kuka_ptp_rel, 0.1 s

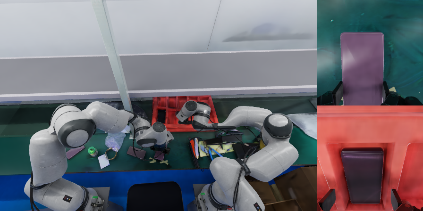R joints -64 72 73 -128 -112 122 -102, 591 -286 55, 42 -3 -91, 9 100 0, 89. L joints -20 31 -35 -127 31 149 -61, 281 -74 44, -2 -2 -100, -32 -95 2, 64. Camera -126 -64 1104, 62 -1 -78, -3 -100 -1

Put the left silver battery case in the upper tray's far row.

R: PTP_REL {A1 -0.57, A2 -0.52, A3 1.04, A4 -2.20, A5 0.08, A6 -1.08, A7 2.86}
R: GRIP(88.9)
L: PTP_REL {A1 5.30, A2 -5.04, A3 -5.03, A4 -1.64, A5 -6.25, A6 -2.79, A7 10.02}
L: GRIP(24.9)
